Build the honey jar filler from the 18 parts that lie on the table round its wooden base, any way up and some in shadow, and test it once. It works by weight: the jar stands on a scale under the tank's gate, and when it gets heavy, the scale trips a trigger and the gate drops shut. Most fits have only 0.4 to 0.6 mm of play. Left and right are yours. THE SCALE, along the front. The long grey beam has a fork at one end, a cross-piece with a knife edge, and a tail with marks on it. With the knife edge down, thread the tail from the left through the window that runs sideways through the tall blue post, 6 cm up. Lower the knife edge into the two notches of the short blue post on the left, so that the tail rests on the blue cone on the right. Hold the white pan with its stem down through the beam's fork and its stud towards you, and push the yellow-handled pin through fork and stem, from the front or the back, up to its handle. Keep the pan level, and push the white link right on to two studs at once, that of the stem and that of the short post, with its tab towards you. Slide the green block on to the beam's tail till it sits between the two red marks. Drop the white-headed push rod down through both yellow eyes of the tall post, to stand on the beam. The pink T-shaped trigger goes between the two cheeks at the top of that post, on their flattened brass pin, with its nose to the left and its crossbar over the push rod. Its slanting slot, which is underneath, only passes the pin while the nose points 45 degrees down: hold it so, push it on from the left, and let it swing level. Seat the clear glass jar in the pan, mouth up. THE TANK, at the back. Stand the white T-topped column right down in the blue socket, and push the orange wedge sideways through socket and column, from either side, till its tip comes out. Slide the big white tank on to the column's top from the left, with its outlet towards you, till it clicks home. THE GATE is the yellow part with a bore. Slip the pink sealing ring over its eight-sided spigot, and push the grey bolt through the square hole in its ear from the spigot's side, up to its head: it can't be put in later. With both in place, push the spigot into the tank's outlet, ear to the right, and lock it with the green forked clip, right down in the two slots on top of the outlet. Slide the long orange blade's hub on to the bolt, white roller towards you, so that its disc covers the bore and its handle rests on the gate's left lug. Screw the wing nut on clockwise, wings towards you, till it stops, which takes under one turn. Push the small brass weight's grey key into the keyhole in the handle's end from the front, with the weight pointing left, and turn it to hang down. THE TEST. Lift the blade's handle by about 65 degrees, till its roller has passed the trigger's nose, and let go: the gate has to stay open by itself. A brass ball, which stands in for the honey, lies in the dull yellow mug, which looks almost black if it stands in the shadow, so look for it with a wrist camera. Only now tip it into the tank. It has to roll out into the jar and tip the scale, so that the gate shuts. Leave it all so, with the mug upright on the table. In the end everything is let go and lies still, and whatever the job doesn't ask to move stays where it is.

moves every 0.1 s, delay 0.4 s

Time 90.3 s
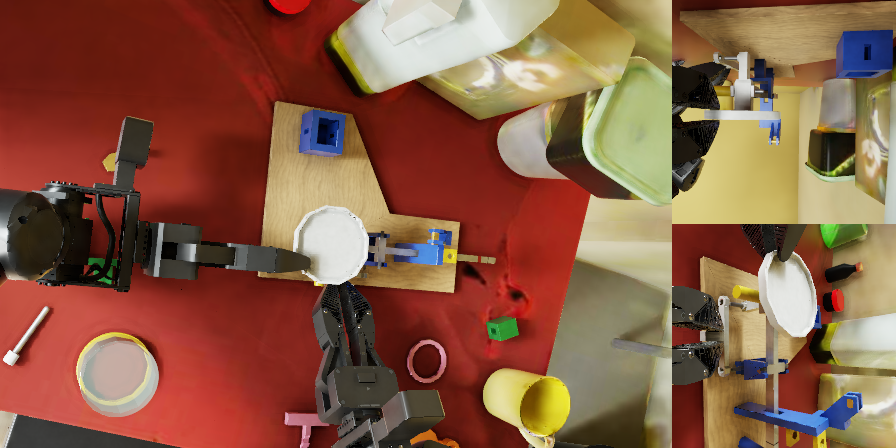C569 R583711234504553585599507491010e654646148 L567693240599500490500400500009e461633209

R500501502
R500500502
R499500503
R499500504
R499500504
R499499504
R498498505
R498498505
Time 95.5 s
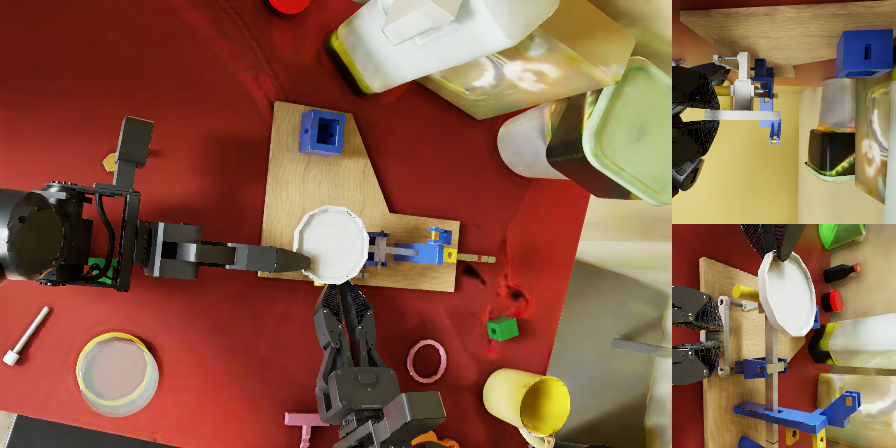C569 R582711234504552585599508491010e654646148 L567693240599500490500400500009e461633209

R500498505
R500497506
R500497506
R500497507
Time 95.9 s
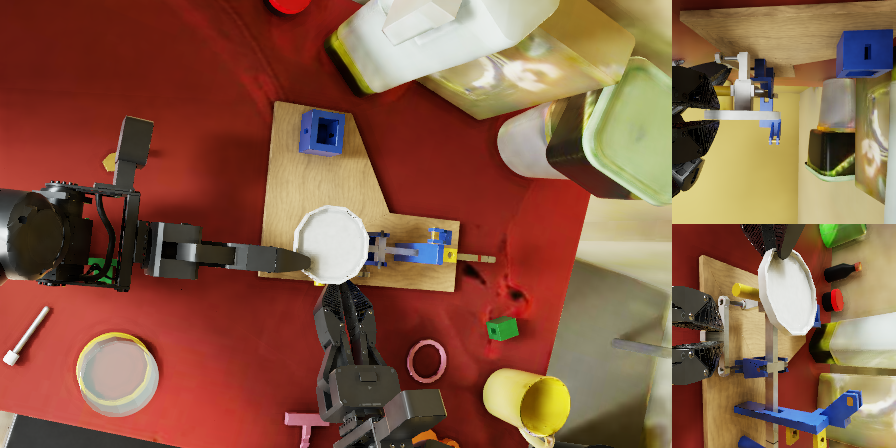C569 R583711235504552585599508491010e654646148 L567693240599500490500400500009e461633209

R500496507
R500496507
R501495507
R501495508
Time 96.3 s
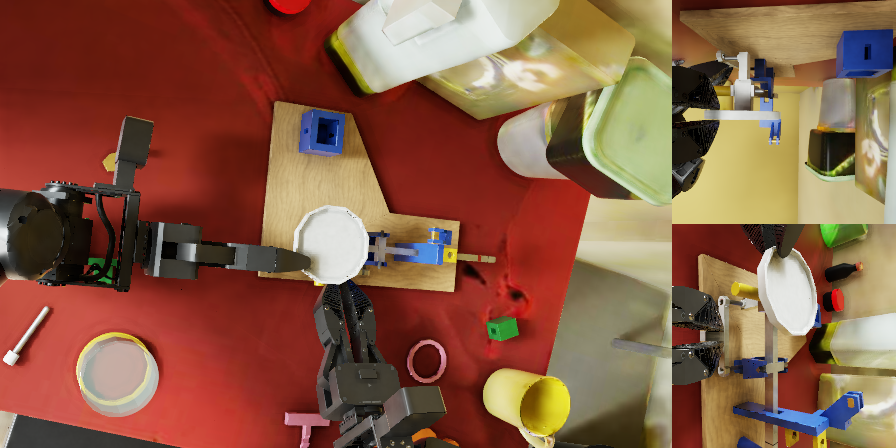C569 R583712235504553585599507491010e654646148 L567693240599500490500400500009e461633209

R501495509
R500500500500500500491
R500500500
hold
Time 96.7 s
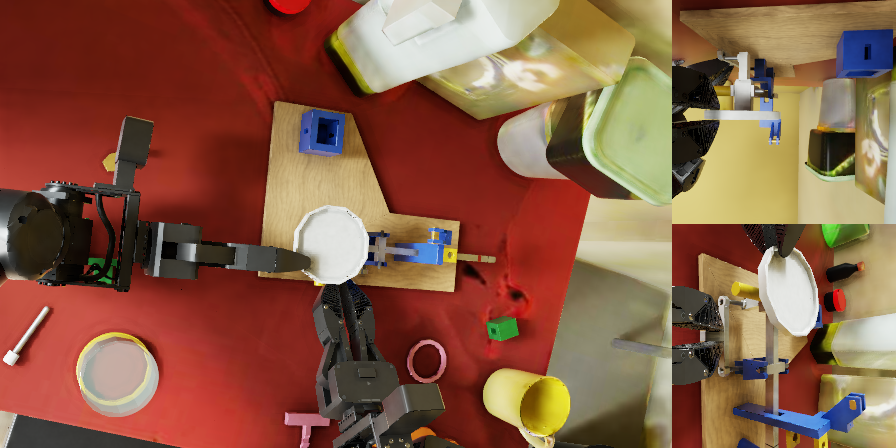C569 R583712235503553585599507491009e654646148 L567693240599500490500400500009e461633209

hold
R501499502
R501498503
R501498504
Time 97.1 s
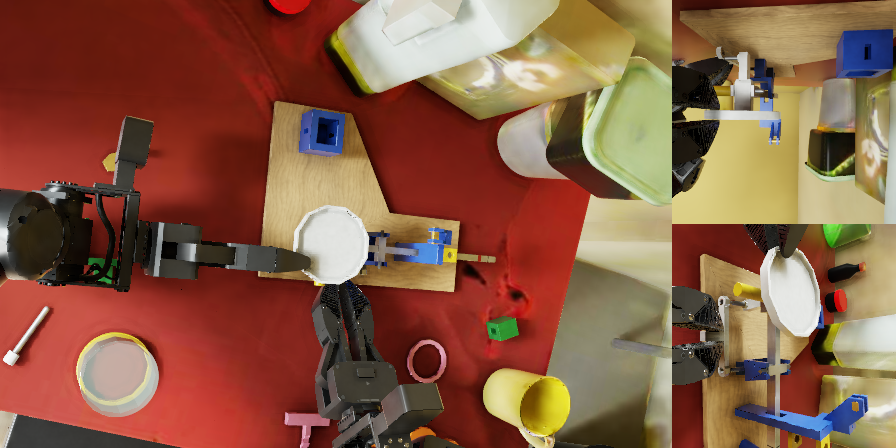C569 R582713235503553585599507492009e654646148 L567693240599500490500400500009e461633209

R501498504
R501497504
R501497505
R501497506
R500500500
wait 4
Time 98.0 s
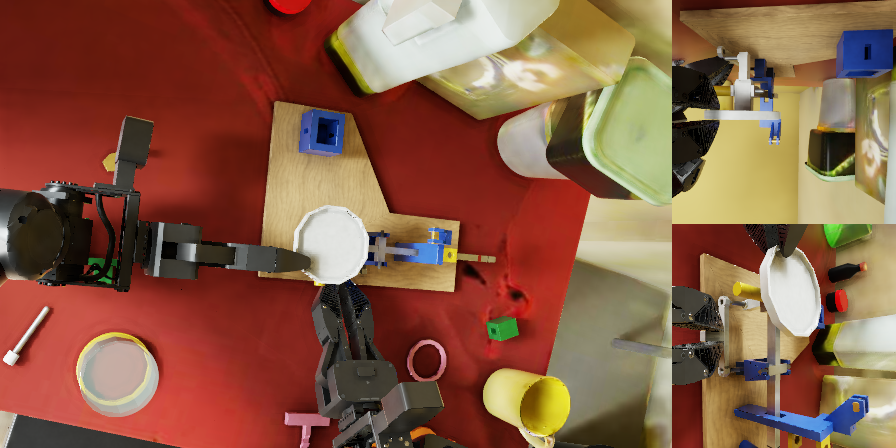C569 R582713235503553585599507492009e654646148 L567693240599500490500400500009e461633209

R500500500
R499500498
R499500497
R499500498
R499496498
R500492498500500501491
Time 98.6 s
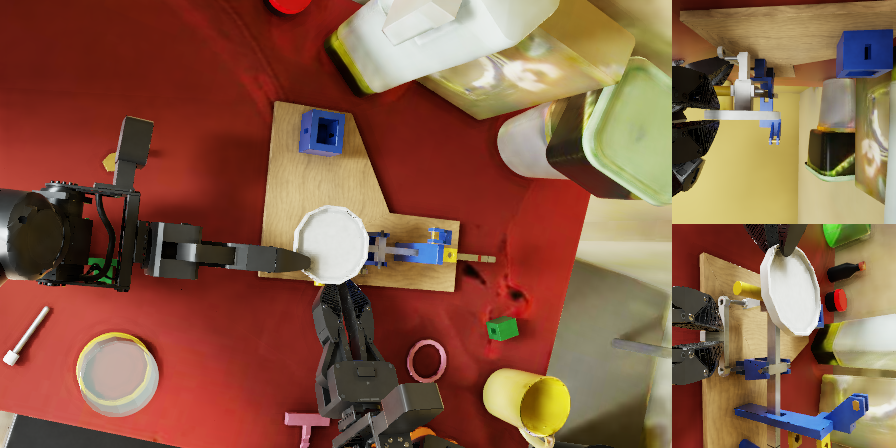C569 R583713235504553585599507491009e654646148 L567693240599500490500400500009e461633209

R501493499
R502497500
R501498500
R501499500
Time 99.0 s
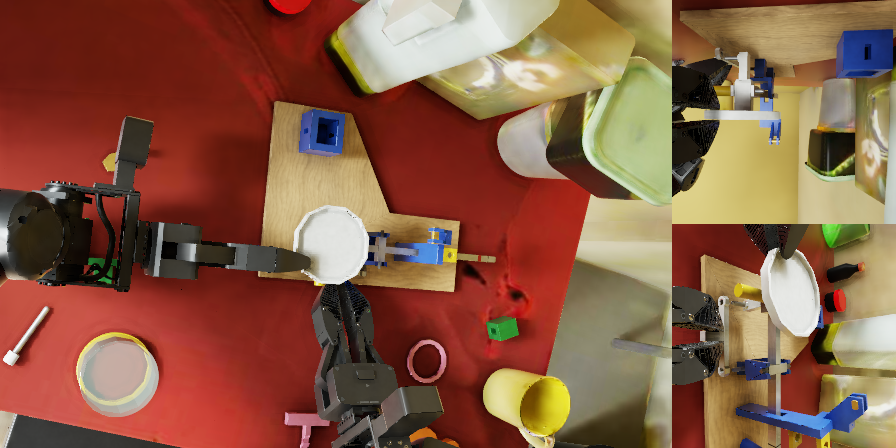C569 R582711234503553585599508491009e654646148 L567693240599500490500400500009e461633209

R501499501
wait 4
R500500500
R499501500
hold
R499501501
R498501502
R499501503
R499500503
R500499503
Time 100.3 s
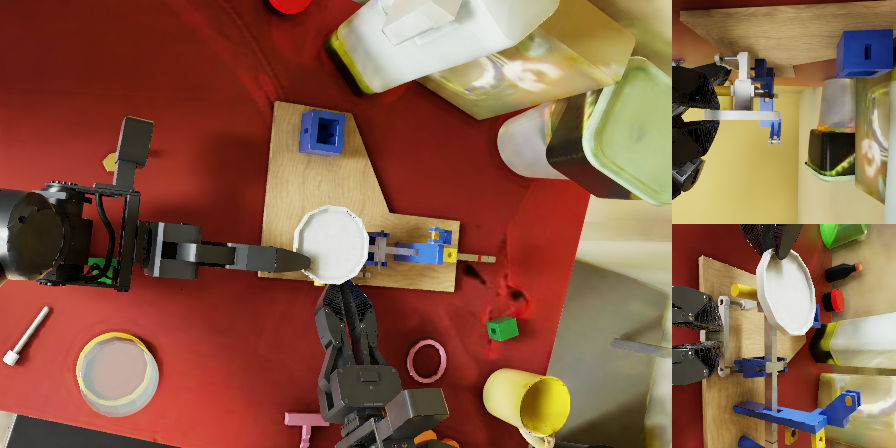C569 R583711235503553585599508491010e654646148 L567693240599500490500400500009e461633209

R499499504
R499499504
R499499504
R499498504
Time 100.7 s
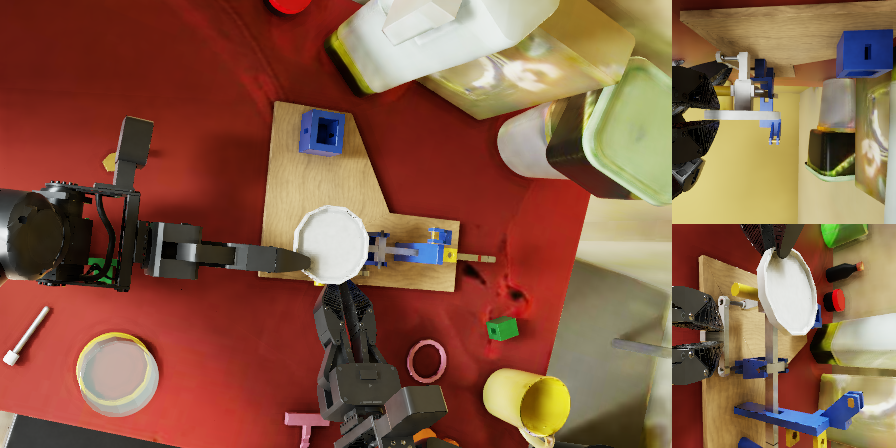C569 R583711235503553585599508491010e654646148 L567693240599500490500400500009e461633209

R500498505
R500498506
R500500500
R500500500500500500491
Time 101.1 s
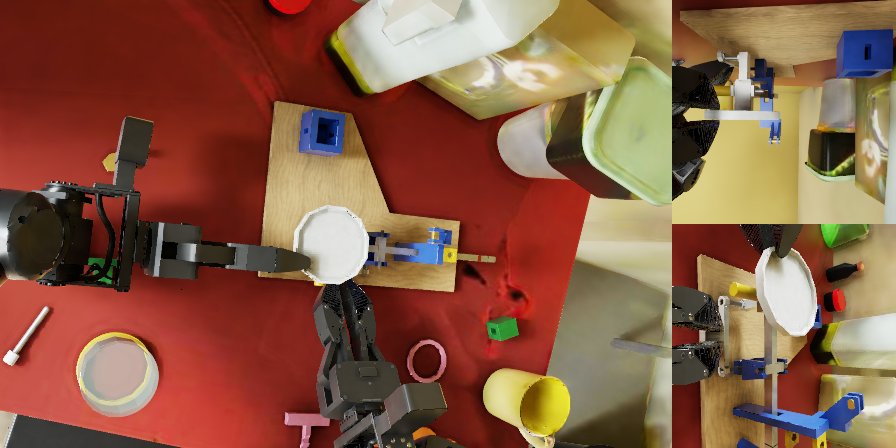C569 R582712235503554584599508491009e654646148 L567693240599500490500400500009e461633209

hold
hold
hold
R500499502
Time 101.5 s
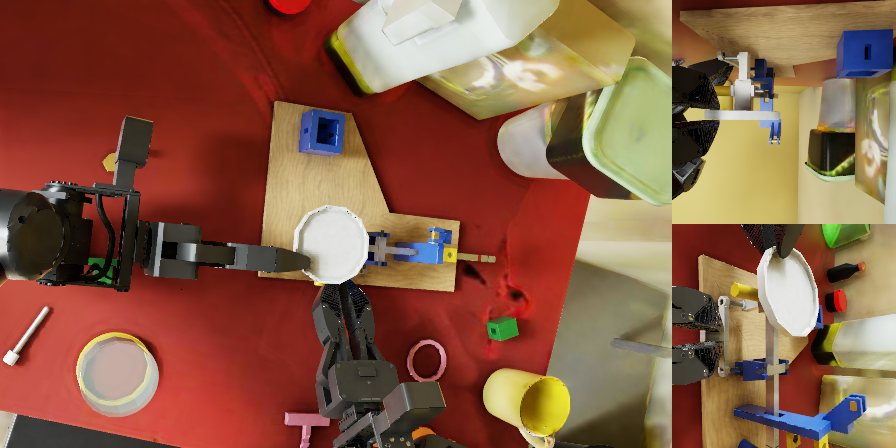C569 R582712235503554584599508491009e654646148 L567693240599500490500400500009e461633209

R500499503
R500499503
R500498504
R500498505
R500500500
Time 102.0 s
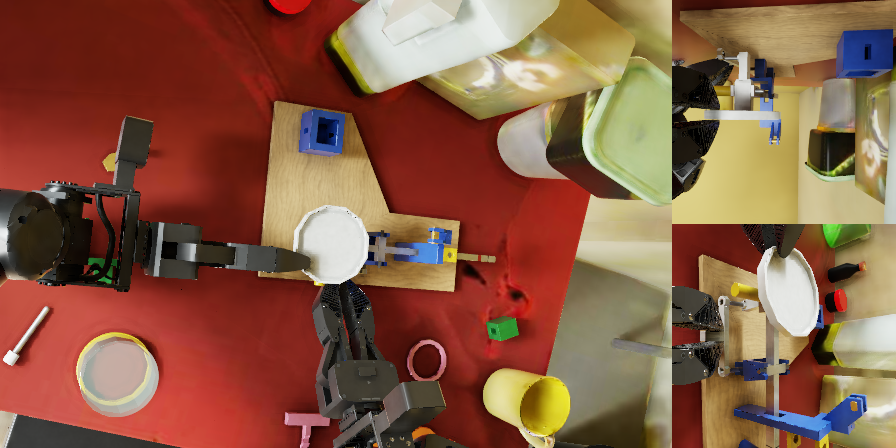C569 R582712236503554584599508491009e654646148 L567693240599500490500400500009e461633209

hold
hold
hold
hold
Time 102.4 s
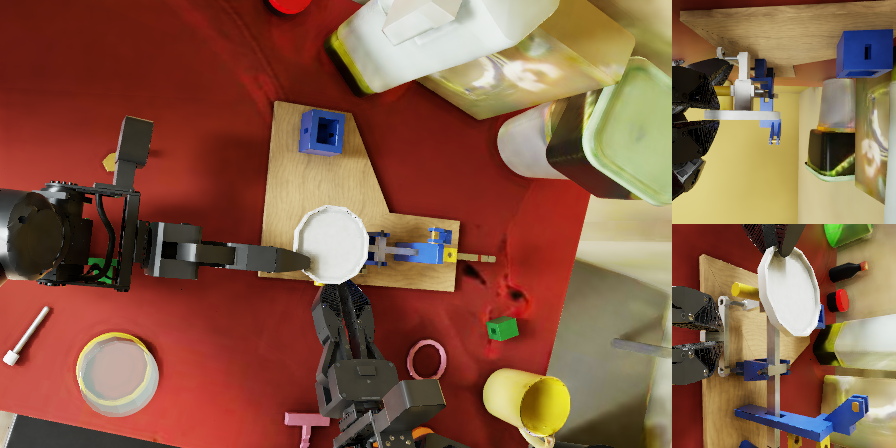C569 R582712236503554584599508491009e654646148 L567693240599500490500400500009e461633209

R500500499
hold
R500501498
R500501497
R500501496
R500499496
R499498495
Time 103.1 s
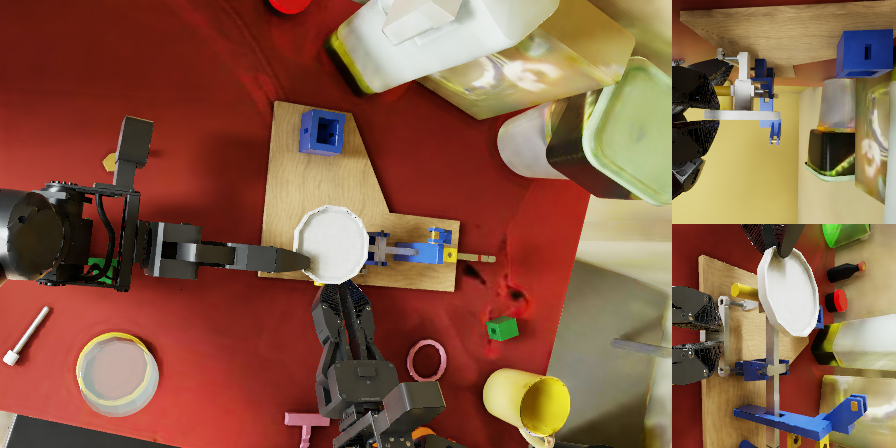C569 R582712236503554584599508491009e654646148 L567693240599500490500400500009e461633209

R499499496
R500500497
R500502497
R500502497
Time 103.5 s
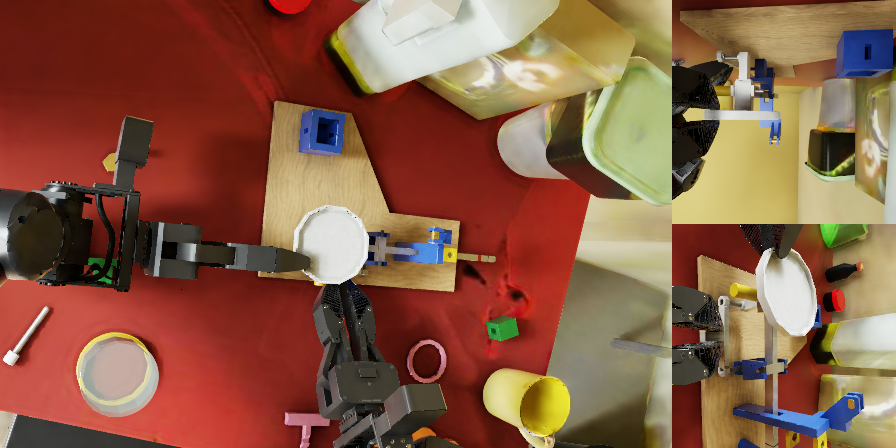C569 R582711235503553585599508491010e654646148 L567693240599500490500400500009e461633209

R500502497
R500502497
R500502498
R499502498
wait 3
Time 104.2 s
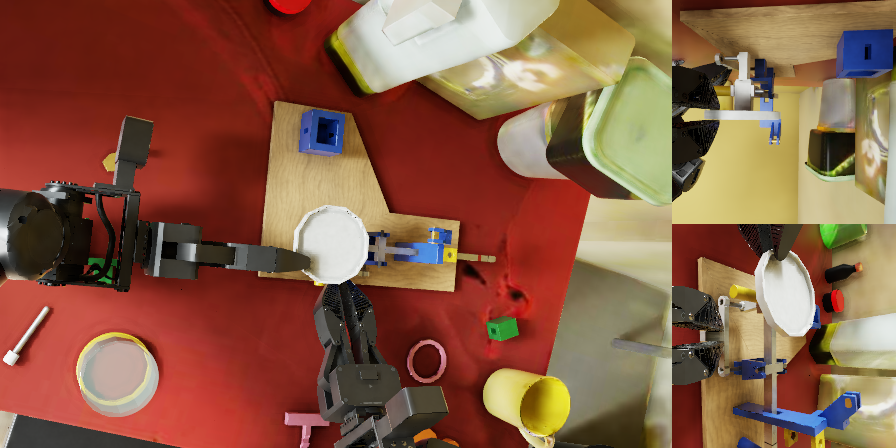C569 R582711235503554584599508491010e654646148 L567693240599500490500400500009e461633209

hold
R500499500502500500491
R501498500
R501501500
R501501502
R502500503
R501499503
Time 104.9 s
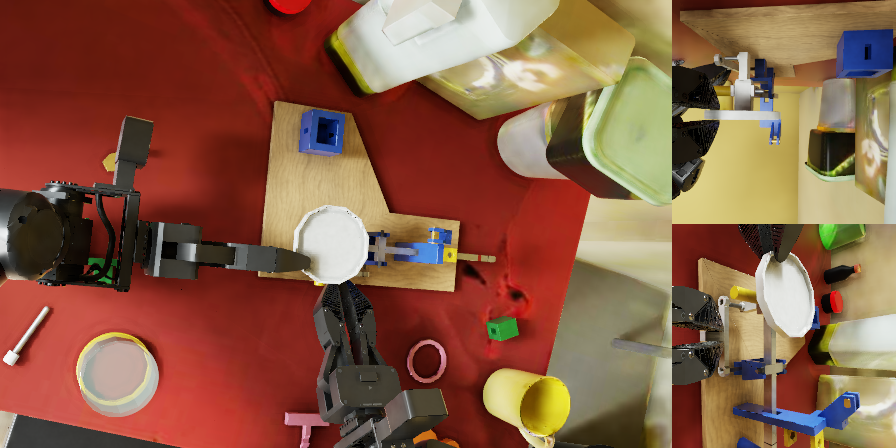C569 R582711235503552585599508491010e654646148 L567693240599500490500400500009e461633209

R500498504
R501498505
R500498506
R500497506
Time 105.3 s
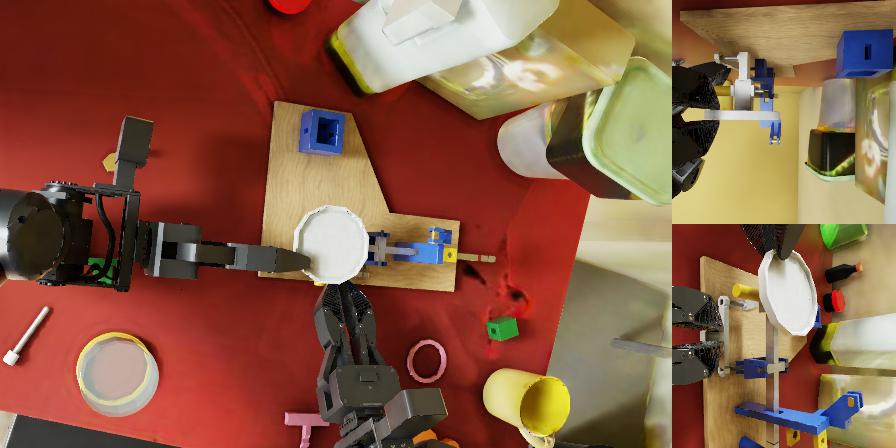C569 R583711235503553585599508491010e654646148 L567693240599500490500400500009e461633209

R500497506
R500496507
R500496507
R500495507
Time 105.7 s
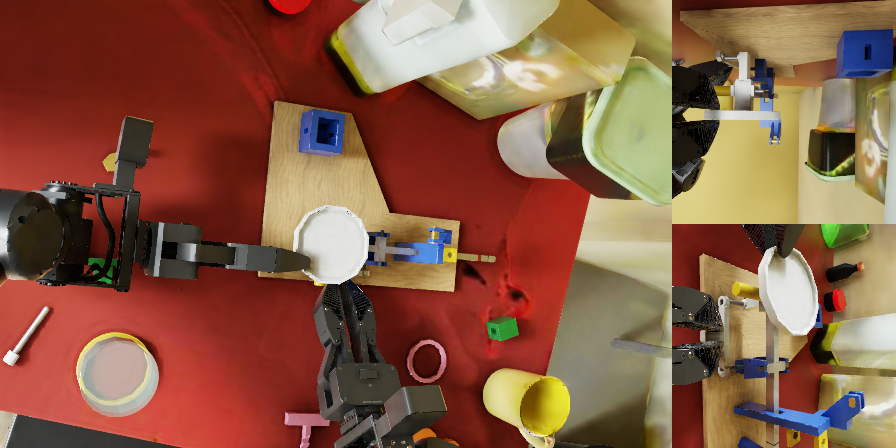C569 R583712235503553585599508491010e654646148 L567693240599500490500400500009e461633209

R501495508
R501495509
R501494509
R500500500500500500491
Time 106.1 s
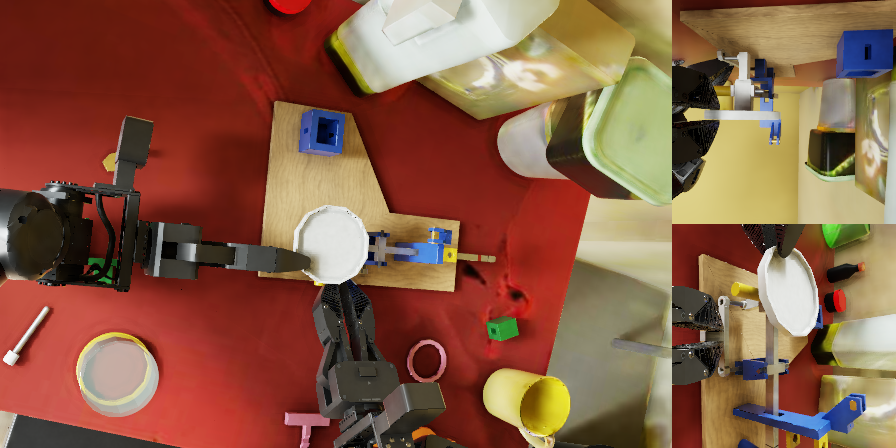C569 R583712236503553584599508492010e654646148 L567693240599500490500400500009e461633209

hold
hold
hold
R500499502
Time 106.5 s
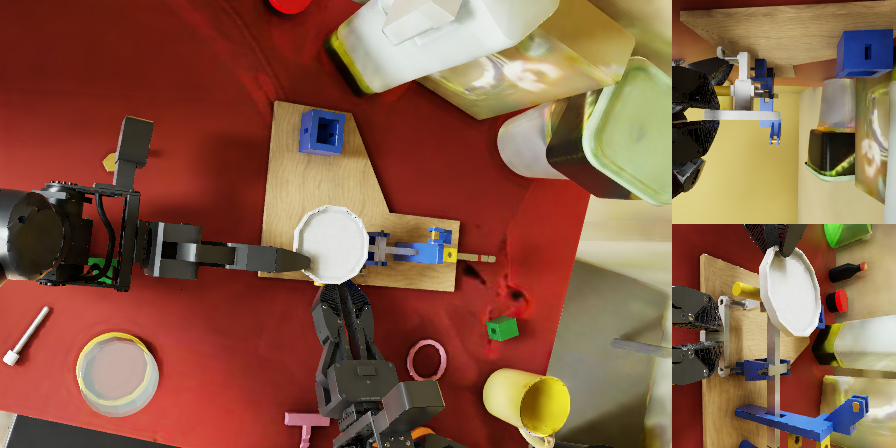C569 R582713236503554584599507492009e654646148 L567693240599500490500400500009e461633209

R500498503
R501498504
R500500500
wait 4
R500500500
R500500498
R500500498
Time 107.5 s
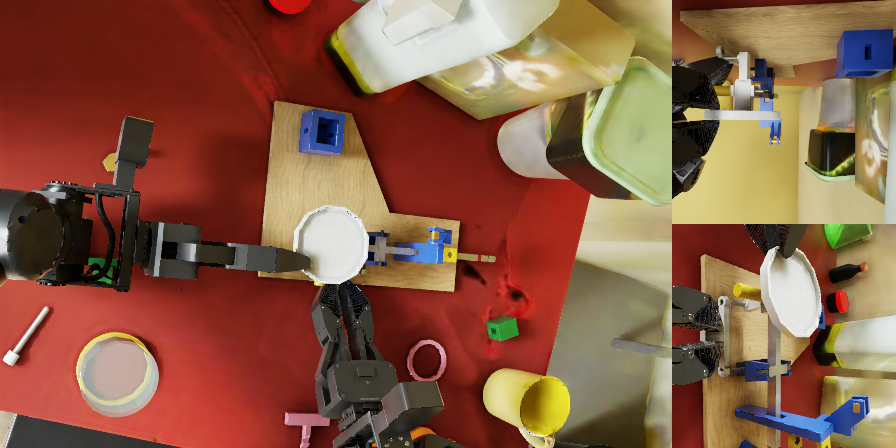C569 R582713235503554584599508492009e654646148 L567693240599500490500400500009e461633209

R500500497
R502496497
R503492497502501500491
R502493499
R500498498
R500500498
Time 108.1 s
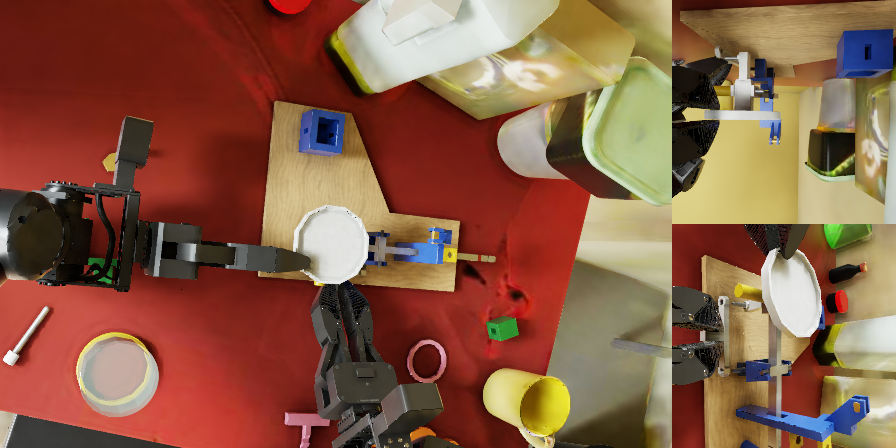C569 R583712235503553585599508491009e654646148 L567693240599500490500400500009e461633209

hold
hold
hold
R499501499
